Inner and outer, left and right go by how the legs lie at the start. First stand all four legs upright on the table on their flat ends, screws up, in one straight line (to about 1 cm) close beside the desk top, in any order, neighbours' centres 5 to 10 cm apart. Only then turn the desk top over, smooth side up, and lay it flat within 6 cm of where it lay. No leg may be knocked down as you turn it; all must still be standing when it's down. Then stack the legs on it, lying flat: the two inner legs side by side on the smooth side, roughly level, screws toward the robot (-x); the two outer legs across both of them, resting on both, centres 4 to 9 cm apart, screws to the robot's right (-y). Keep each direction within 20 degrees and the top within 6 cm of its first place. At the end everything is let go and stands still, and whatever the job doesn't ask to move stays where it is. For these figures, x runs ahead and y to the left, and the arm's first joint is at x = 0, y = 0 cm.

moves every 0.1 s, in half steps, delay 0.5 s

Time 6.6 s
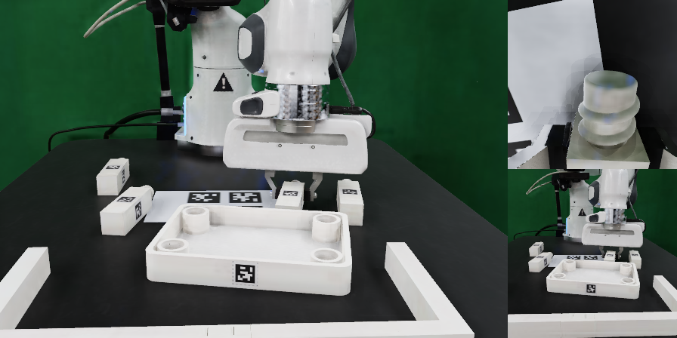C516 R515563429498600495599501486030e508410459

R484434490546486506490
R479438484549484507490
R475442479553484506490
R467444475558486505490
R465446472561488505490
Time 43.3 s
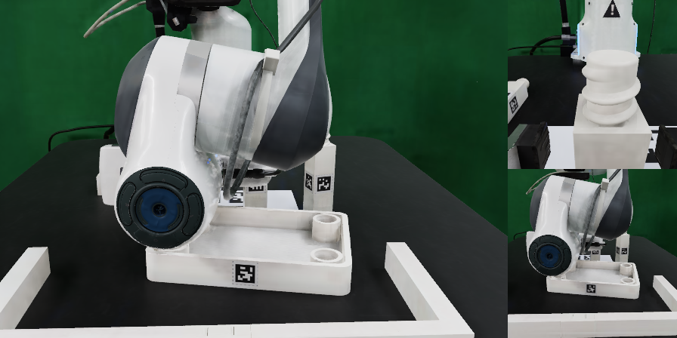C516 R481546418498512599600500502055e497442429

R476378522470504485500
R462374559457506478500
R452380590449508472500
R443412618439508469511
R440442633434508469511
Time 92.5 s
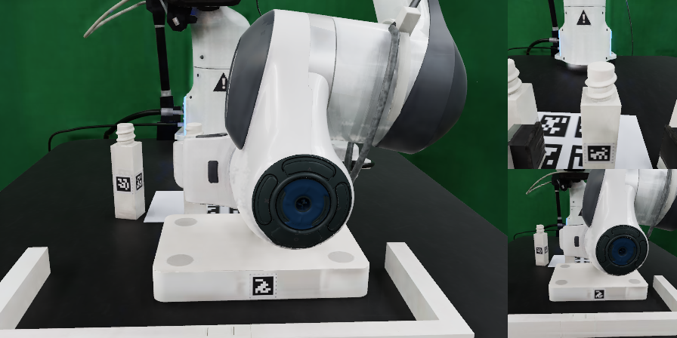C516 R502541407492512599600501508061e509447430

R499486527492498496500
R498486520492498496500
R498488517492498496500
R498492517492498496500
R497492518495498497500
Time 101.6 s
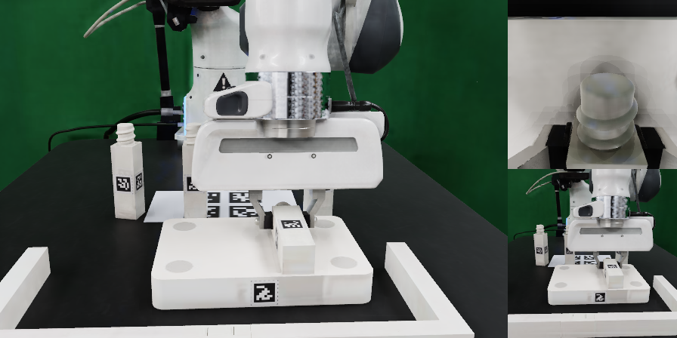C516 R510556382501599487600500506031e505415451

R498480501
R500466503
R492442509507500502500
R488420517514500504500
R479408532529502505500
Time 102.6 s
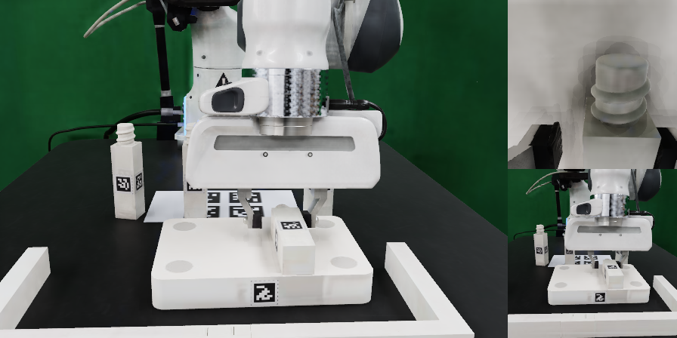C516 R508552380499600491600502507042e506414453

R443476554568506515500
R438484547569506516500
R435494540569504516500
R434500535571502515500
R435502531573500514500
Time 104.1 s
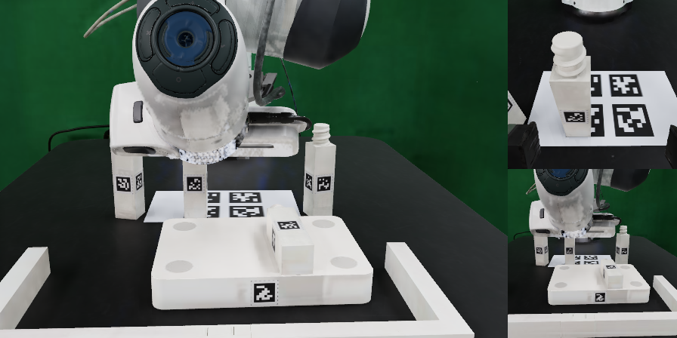C516 R487541405499542591600499502066e503431437

R480470498509494508500
R482470499508494509500
R480472501508494509500
R483478501505496506500
R490486500504498505500
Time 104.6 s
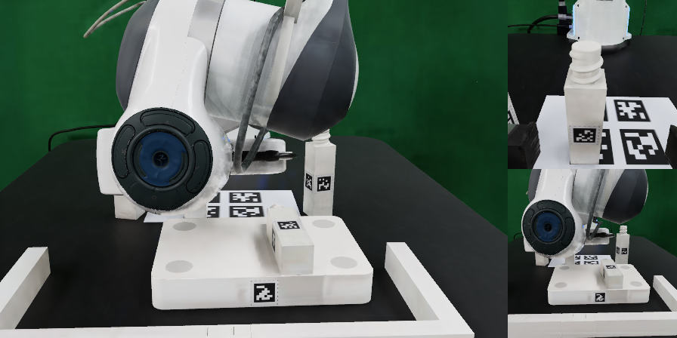C516 R485543405499525597600497501066e502442430

R496492501
R501496502
R504498502
R504498502
hold
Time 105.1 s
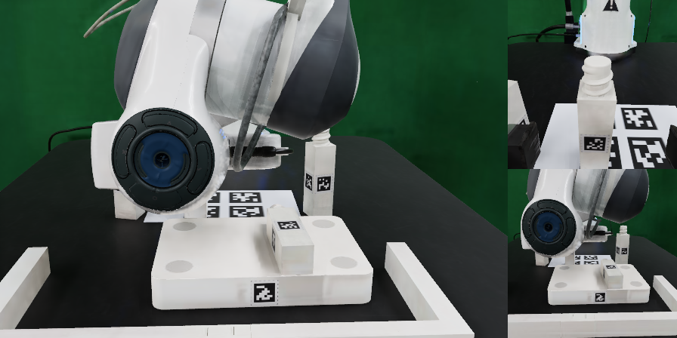C516 R482540405496522597600499504066e502442430

hold
hold
hold
hold
hold
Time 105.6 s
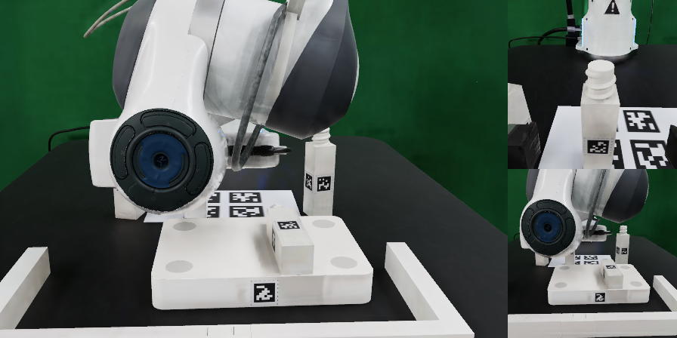C516 R482539405496521598600500504066e502442430

R500502513
R497506525
R497514541
R497520557
R496526565
R497526569
R499522562
R501518556494498502500
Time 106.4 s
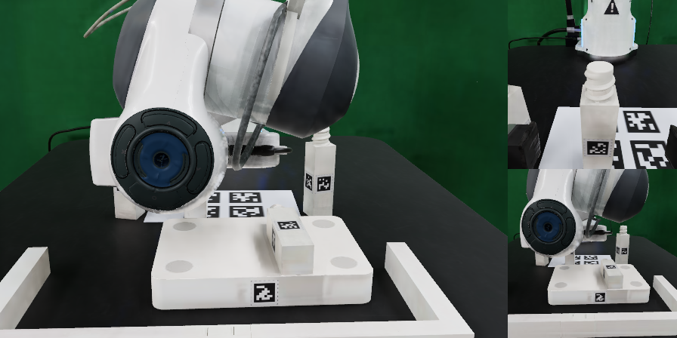C516 R482539406496520598600500504066e502442430

R501510540494498502500
R503506526493498501500
R503504516493498501500
R500504510493498501500
R500504510
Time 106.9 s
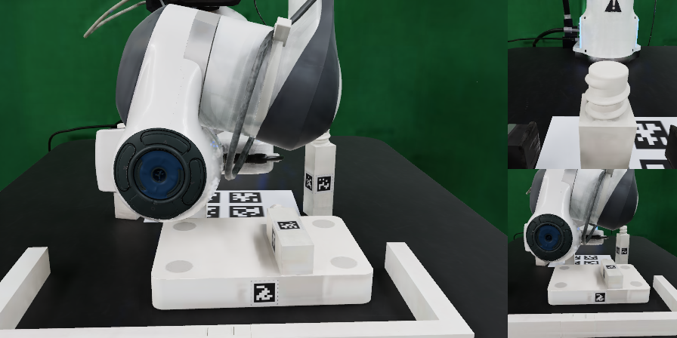C516 R481543416497519598600500503066e502439431

R500506510
R500504510
R501502507
hold
hold
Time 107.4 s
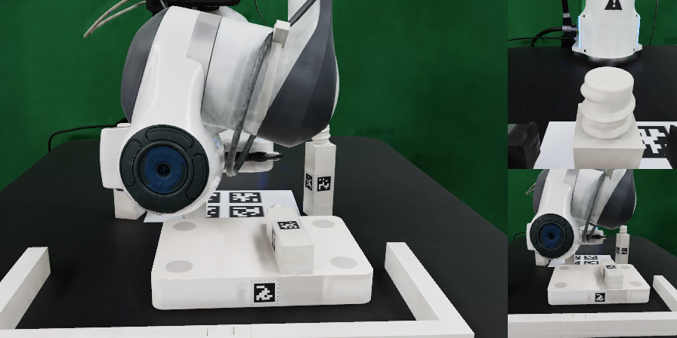C516 R481544418497521598600500503066e502437432

R496498498
R497500497
hold
hold
hold
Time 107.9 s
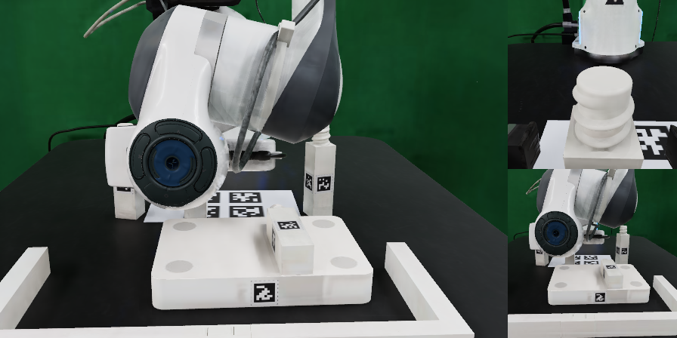C516 R482544419496523597600501504066e503436433

hold
R502502499502500499460
R502502499502500499460
R502502499502500499460
R502502499502500499468
R502502499502500499471
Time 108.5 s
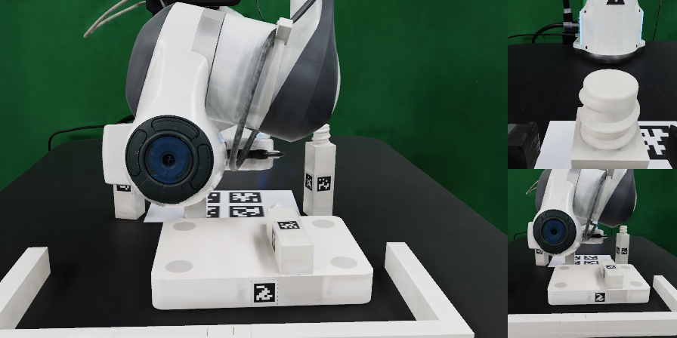C516 R481544419496523597600501504066e503436433

R502502499502500499471
R502502499502500499471
R502486493
R503470487
R504448479494500499490
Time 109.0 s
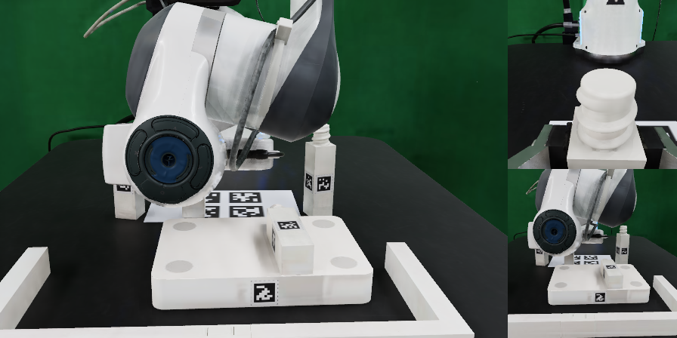C516 R481544419496523597600501504029e503436433

R506430472486500498490
R508424465472500500490
R510422464460500501490
R511436468446500503490
R513452474436500503490
R515466480433500503490
R517472483432500501490
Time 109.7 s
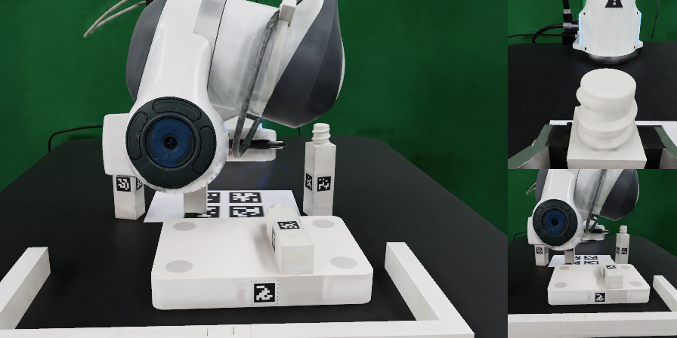C516 R482539416496527596600500504029e502431436

R518480481432502501490
R518486478430502500490
R517494473430502500490
R516498472430502500490
R516506469432500498490
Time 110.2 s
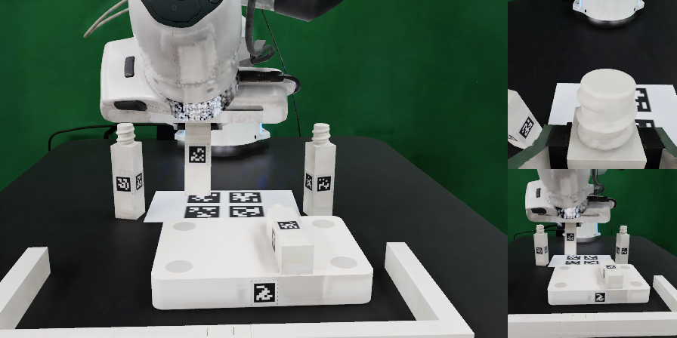C516 R485532406495560579600501506029e501417448

R515512465433500497490
R516520462436500497490
R516526459438502496490
R519534457439504495490
R522540454441504491490
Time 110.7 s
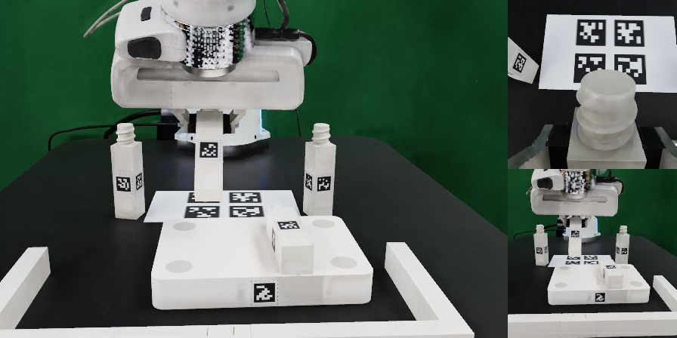C516 R489533397496589545600501506029e497406461

R519546454447500491490
R510554451451498493490
R499556457462500497490
R494552461470500498490
R491538473483502498490
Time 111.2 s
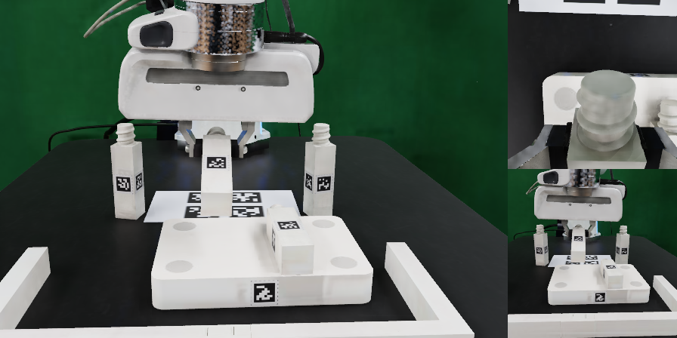C516 R492539388498600505600502506029e497404463

R494522479490502498490
R495510481
R498502481
R499500483
R499502483
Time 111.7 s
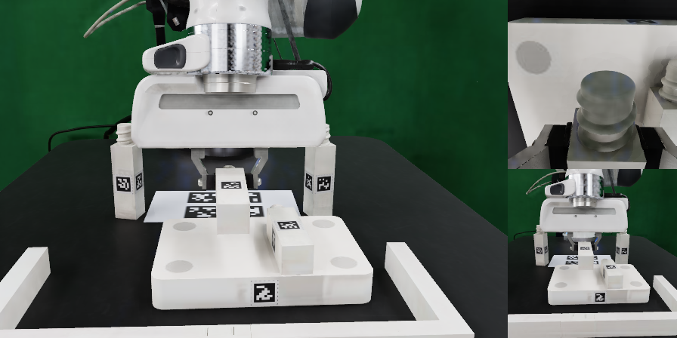C516 R494547382501598480600501508029e497408458

R499504486
R497506490
R498506494
R499506498
hold
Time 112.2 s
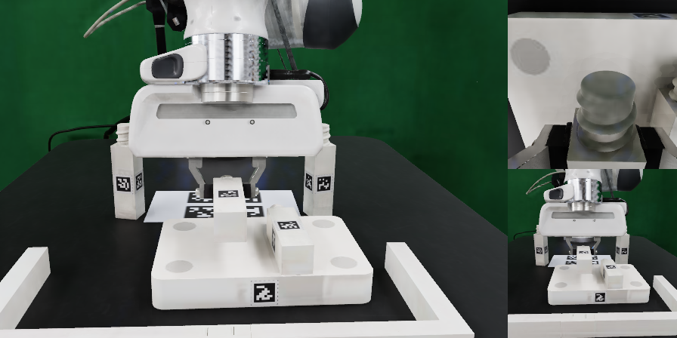C516 R494547381502598478600500507029e496410455

hold
hold
hold
hold
R500508500
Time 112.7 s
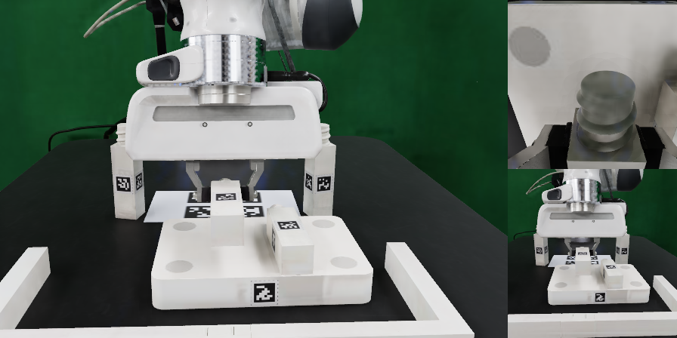C516 R494548380502598478600500507029e495410454

R500518497
R499530496
R498542494
R497546493
R497544493
R499530493
R501518494
R501506494
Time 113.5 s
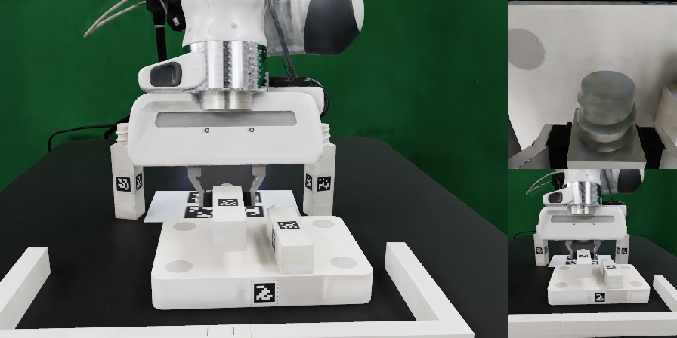C516 R494550380502597478600499507030e495412452

hold
R500502500500500500514
R498502501500500500514
R498502501500500500512
hold
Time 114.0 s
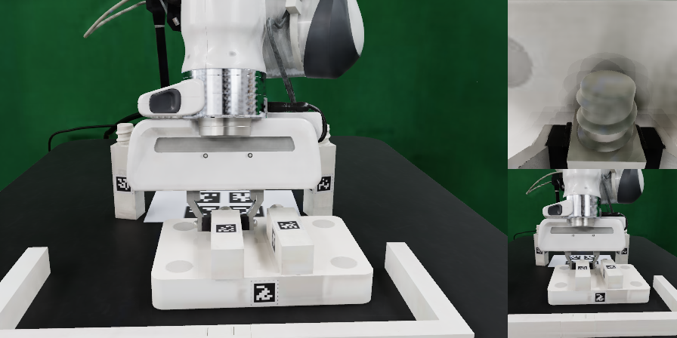C516 R494556379502597478600500507030e494416447

hold
hold
R501486502
R500470500
R497450503506500501500
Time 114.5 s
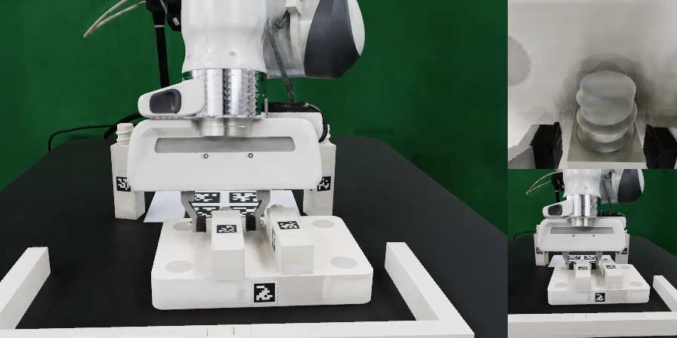C516 R494556379502597478600500507042e494416447

R493430508511500501500
R485416520524504501500
R483408529534506501500
R473414543545510502500
R459424551552514504500
R444438561558516505524
R432448562562518504524
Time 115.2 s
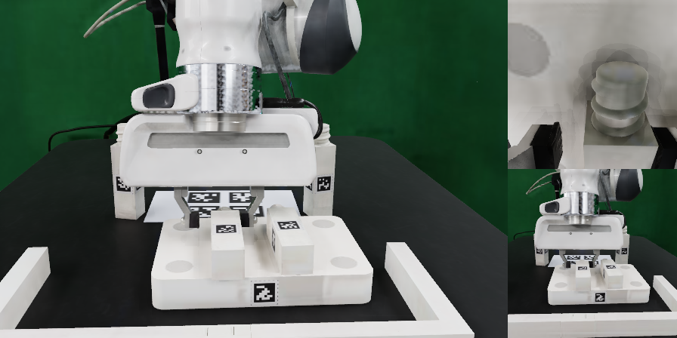C516 R491552378500598482600501507042e496413450

R423458564565520504512
R419462565565520504500
R414470562566520506500
R408478558567520507500
R407486554569520506500
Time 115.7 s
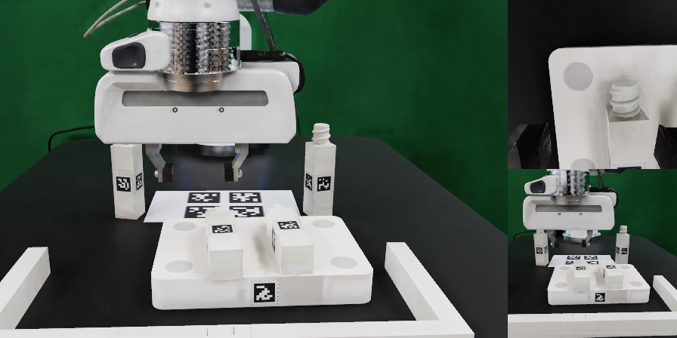C516 R484542386501599514600499502065e497407458

R408492551571518505500
R414492546569514503500
R420492541565510501500
R433488531557506500500
R442486524548502502500
